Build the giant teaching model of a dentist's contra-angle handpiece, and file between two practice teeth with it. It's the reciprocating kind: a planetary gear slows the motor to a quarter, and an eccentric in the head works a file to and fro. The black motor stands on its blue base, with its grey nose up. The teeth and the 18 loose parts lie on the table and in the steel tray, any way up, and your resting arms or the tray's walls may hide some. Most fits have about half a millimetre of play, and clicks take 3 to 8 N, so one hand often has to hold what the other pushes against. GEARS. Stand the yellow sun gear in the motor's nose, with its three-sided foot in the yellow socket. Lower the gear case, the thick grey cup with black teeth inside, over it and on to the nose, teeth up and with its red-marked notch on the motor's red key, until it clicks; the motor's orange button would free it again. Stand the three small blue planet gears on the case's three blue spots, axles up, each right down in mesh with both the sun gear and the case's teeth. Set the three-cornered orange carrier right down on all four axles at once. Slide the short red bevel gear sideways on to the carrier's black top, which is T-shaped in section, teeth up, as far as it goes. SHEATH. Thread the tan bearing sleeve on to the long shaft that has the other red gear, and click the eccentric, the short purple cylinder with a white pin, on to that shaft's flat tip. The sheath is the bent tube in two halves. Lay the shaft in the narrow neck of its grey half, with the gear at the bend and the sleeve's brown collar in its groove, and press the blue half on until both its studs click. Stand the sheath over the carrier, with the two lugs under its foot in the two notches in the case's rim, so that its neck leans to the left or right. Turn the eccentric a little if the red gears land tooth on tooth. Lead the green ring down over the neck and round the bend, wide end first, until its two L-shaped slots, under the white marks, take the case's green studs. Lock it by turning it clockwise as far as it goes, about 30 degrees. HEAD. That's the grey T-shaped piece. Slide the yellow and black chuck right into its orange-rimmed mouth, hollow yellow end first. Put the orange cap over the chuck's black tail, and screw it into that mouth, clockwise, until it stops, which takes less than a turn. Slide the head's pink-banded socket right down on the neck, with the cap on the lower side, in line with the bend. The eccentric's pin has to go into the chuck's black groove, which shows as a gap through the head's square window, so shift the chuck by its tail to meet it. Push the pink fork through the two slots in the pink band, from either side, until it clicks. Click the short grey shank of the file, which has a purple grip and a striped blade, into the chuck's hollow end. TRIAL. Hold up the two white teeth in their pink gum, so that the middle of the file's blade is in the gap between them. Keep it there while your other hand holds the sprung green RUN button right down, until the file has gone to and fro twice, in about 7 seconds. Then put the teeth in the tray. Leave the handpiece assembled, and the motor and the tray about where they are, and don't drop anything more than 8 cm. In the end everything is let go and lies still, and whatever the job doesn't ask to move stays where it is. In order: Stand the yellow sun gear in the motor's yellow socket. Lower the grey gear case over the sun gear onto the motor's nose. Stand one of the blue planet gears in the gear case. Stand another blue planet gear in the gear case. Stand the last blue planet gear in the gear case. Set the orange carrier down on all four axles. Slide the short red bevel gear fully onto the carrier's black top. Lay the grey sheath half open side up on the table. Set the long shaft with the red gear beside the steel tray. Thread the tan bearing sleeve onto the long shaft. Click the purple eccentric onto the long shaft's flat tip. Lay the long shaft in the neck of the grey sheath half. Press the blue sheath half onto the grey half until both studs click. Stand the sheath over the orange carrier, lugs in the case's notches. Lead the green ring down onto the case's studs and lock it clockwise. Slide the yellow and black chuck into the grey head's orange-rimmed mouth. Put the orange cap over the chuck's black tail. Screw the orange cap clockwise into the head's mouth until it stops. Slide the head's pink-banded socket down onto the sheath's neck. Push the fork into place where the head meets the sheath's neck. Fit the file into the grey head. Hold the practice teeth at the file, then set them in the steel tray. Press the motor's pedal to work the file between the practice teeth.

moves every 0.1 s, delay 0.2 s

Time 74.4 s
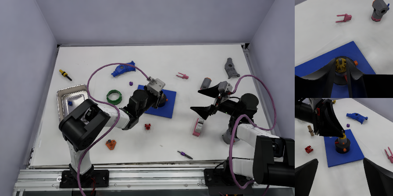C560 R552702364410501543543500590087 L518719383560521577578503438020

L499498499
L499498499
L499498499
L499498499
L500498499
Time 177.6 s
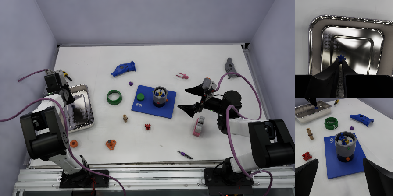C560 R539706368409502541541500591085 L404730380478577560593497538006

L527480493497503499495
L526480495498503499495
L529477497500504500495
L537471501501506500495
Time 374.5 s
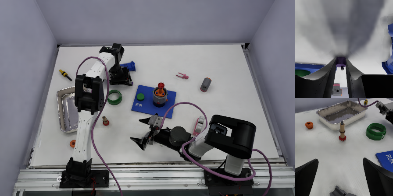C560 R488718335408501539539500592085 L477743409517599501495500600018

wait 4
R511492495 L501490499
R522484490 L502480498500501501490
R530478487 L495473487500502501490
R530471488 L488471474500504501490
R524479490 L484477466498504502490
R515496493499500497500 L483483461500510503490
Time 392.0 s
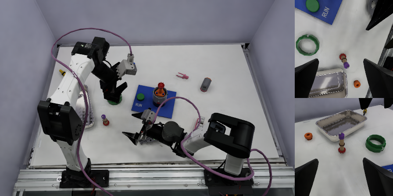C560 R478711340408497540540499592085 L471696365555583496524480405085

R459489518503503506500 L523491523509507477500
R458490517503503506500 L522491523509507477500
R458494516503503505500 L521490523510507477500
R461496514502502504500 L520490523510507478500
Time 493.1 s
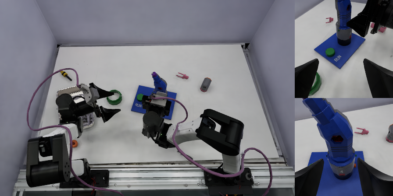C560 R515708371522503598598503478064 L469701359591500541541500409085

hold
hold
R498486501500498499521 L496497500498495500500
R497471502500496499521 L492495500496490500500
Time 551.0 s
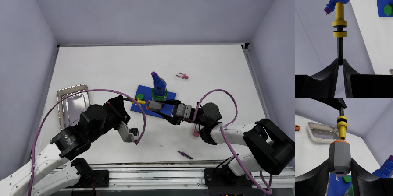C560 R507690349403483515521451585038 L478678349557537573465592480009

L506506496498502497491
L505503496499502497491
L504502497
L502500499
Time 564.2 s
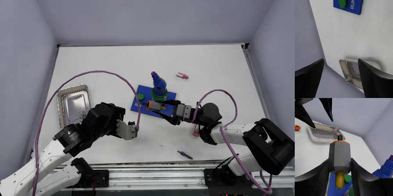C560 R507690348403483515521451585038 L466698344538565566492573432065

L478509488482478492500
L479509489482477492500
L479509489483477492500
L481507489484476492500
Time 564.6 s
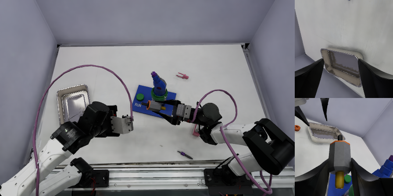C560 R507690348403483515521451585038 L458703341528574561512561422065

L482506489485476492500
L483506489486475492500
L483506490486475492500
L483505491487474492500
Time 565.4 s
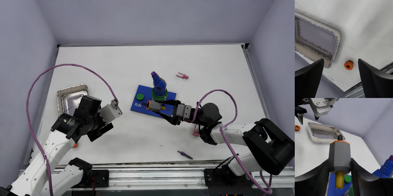C560 R507690348403483515521451585038 L444711336508588548556535425065

L487503493490474493500
L488503493491474493500
L488502493491474493500
L487502493491473493500
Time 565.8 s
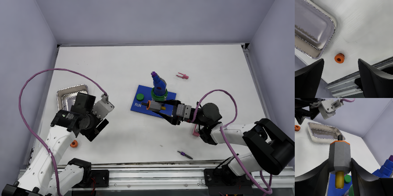C560 R507690348403483515521451585038 L439715334501592539576525440065

L487502493492473493500
L488502494492473493500
L489502494492474493500
L489502494492474493500
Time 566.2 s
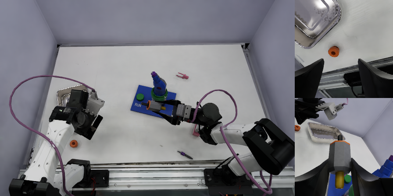C560 R507690348403483515521451585038 L433718332496595531590517461065

L489502495492473493500
L490501495493473494500
L490501495493473494500
L490501495494473494500
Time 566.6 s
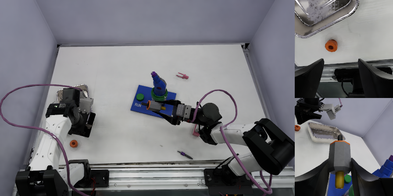C560 R507690348403483515521451585038 L428721329493597521598510485065

L489501495494473494500
L489501496494473494500
L490501496494473494500
L491501497494475494500
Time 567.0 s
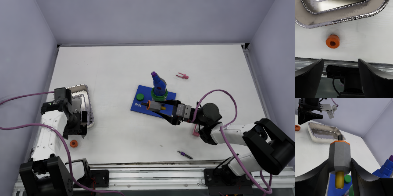C560 R507690348403483515521451585038 L423724327493599513599506512065

L492500497495477494500
L496498500496484495500
L497497501497486496500
L497496501498487497500
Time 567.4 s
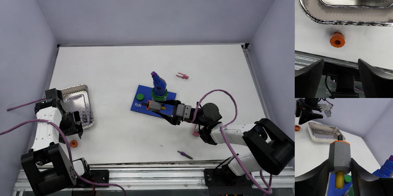C560 R507690348403483515521451585038 L420727325495600505593503535065

L497496501498489497500
L496496501498489497500
L497496502498490497500
L497496502498490497500
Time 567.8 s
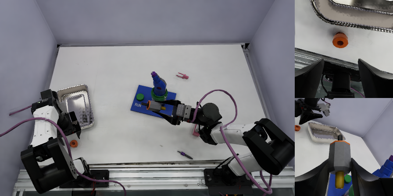C560 R507690348403483515521451585038 L418728325496600503589502546065

L497495503499491498500
L499495503499493498500
L500494504500495499500
L500494504500497499500
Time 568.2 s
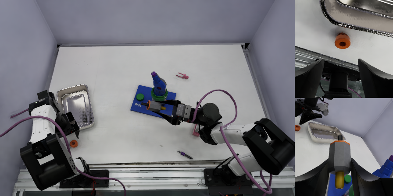C560 R507690348403483515521451585038 L417728324498600500585502553065

L500493504
L500493504
L501494502
L502497499
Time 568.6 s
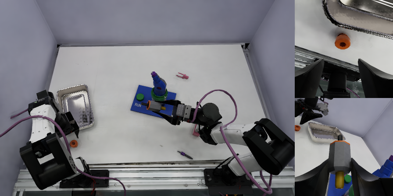C560 R507690348403483515521451585038 L416728325498600501583501555065

L503499496
L502500497
L501500498
hold
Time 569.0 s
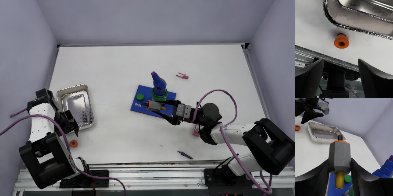C560 R507690348403483515521451585038 L417727326498600501583501556065

hold
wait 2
L500511501500501500491
L501519502500502500491
L501523501500502499493
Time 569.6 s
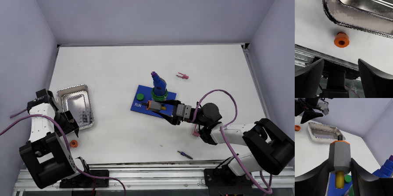C560 R507690348403483515521451585038 L417727325499600500583501556064

L502526500
L501525499
L501523500
L501521499
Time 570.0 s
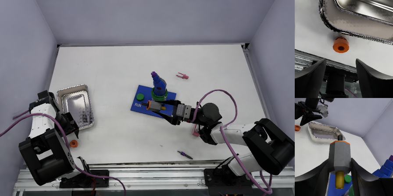C560 R507690348403483515521451585038 L417731325500600499583501556056

L501518499
L501517499
L501515498
L502516497
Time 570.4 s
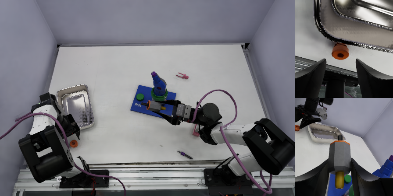C560 R507690348403483515521451585038 L417736326500600499583500556056

L502516497
L502514496
L502511496
L502509496
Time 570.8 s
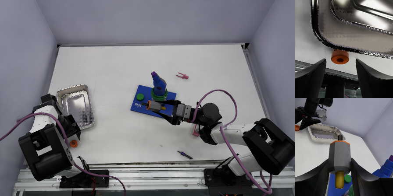C560 R507690348403483515521451585038 L417738326500600500583500556056

L503508496
L503508495
L503506495
L501504498
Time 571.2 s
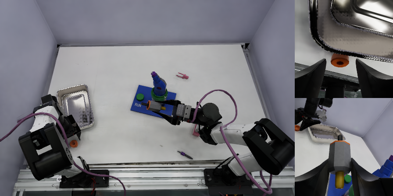C560 R507690348403483515521451585038 L417739326499600500583500556056

hold
hold
hold
hold
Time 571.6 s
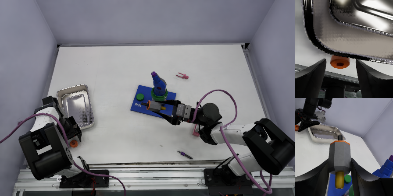C560 R507690348403483515521451585038 L417741325500600499583500556056

hold
hold
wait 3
L500500500500500500460
L500500500500500500460
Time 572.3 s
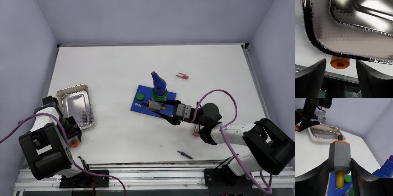C560 R507690348403483515521451585038 L417741325500600500583500555056

L500500500500500500460
L500500500500500500467
L500500500500500500467
L500500500500500500467
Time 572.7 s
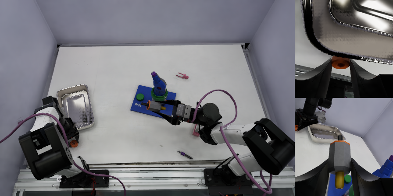C560 R507690348403483515521451585038 L417741325500600500583500555033

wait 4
L500490499
L500480499
L509469504502497496490
L518459509505495491490
L529456515507491485490
L540457515507489480490
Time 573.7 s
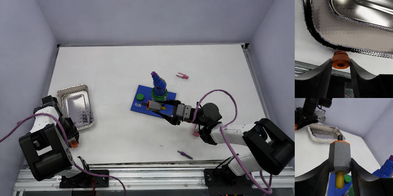C560 R507690348403483515521451585038 L418737325502600499583499556033

L547459514505487476490
L551458515504487474490
L551456516503487472490
L552455517503487471490
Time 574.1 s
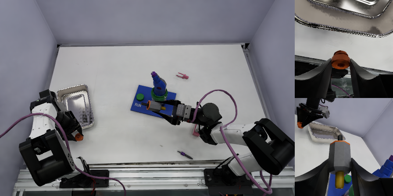C560 R507690348403483515521451585038 L427728330518598507577482561033

L552454517501488471490
L553454517500489470490
L552452518498490469490
L552453518496491468490
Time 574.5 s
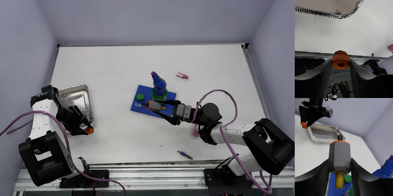C560 R507690348403483515521451585038 L440719334540591512565463566033

L551453518494493468490
L551452518493494468490
L549450518491496469490
L548449518490497469490
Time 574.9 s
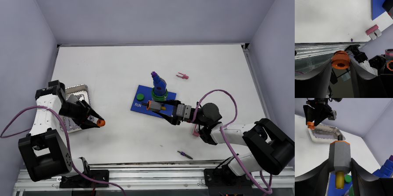C560 R507690348403483515521451585038 L454709339561578512550450570033

L546450517488499470490
L544451515487499470490
L539454513488500473490
L534457512488500476490
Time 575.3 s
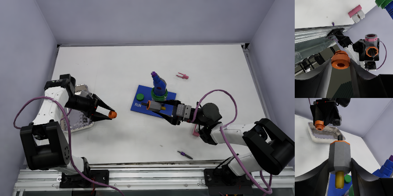C560 R507690348403483515521451585038 L467700344579561506537445574033

L528460512490500479490
L524463511490500481490
L520467509491500484490
L518469508492500486490
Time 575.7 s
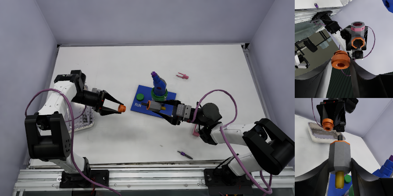C560 R507690348403483515521451585038 L476693347589546499529446579033

L517473507494500488490
L518476506495500489490
L514480506497500491490
L513484505498499493490
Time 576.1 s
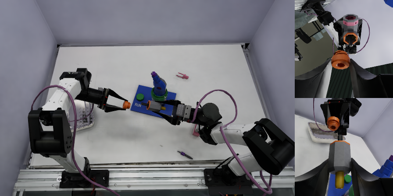C560 R507690348403483515521451585038 L481689348592538495525450583033

L511487505499499494490
L512488504499499495490
L512489501499499495490
L512490499499499495490
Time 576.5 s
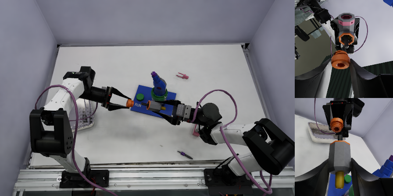C560 R507690348403483515521451585038 L484688350593535494524450583034

L511489498499499495490
L508486498500499495490
L505485499501500495490
L503485498501500495490
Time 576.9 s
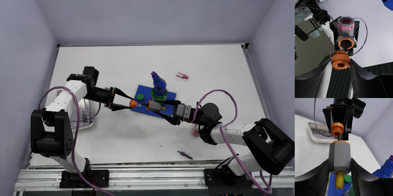C560 R507690348403483515521451585038 L487690350593535494524451584034

L502486497500500495490
L503486497500500495490
L502486497500500495490
L502487497500500496490
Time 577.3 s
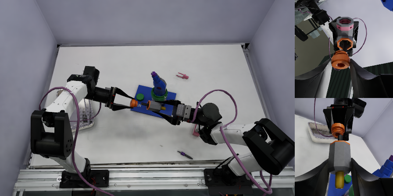C560 R507690348403483515521451585038 L487689350594535494523451584034

L502490497500500497490
L501495498
hold
hold
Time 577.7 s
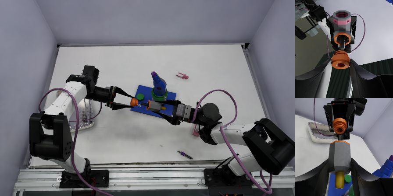C560 R507690348403483515521451585038 L488686349595532495521450584034

L500502501
L500502501
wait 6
L491499501
L484496502
L479494504
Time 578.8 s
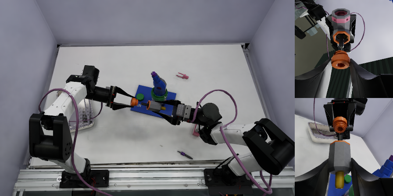C560 R507690348403483515521451585038 L488685349595531495521450584034

L482492505
L494494501
L503496497501502499490
L506497498
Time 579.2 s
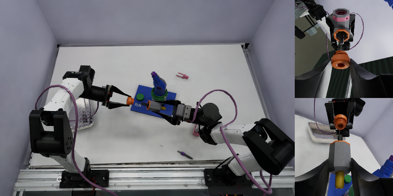C560 R507690348403483515521451585038 L484685350595531495521451585034

L508498499
L508499500
L509500499
L509498499
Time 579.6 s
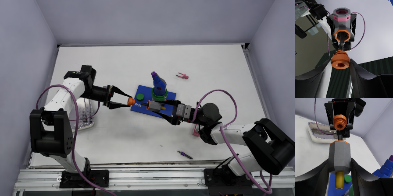C560 R507690348403483515521451585038 L485686350595531494522450584034

L508497499
L505495501
L502496501
L501496501
